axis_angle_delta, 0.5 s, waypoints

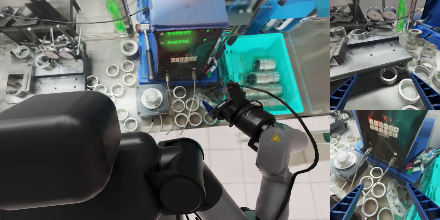R 223 -379 231, 68 37 -63, 50 -87 3, 83. L 237 311 136, 91 -28 -30, -30 -95 -1, 101. Camera 46 -179 844, 22 -2 -97, -10 -99 0

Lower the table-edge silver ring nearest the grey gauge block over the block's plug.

right position: -4.1 7.9 -10.1; rotation: -0.18 0.33 0.93 18.9; gripper: 8.2
